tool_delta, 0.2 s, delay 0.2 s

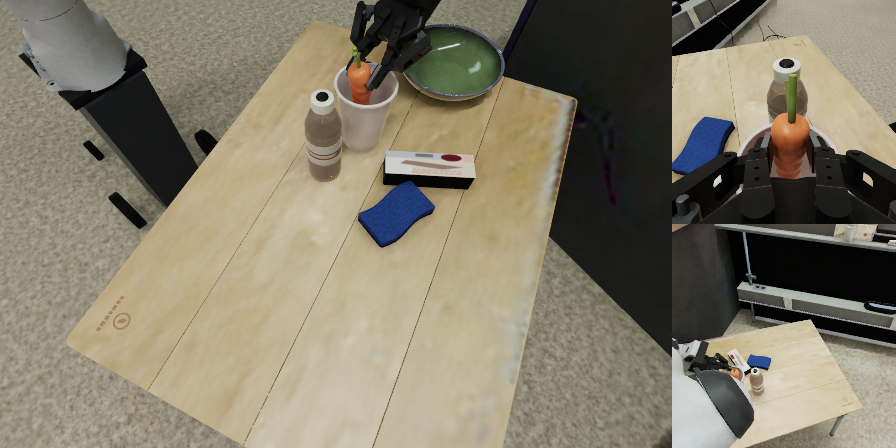R 46 391 461, -54 57 -61, -75 0 66, 30. Camera 542, 0 89 45, 100 0 0

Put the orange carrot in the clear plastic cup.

R485496504499497500470
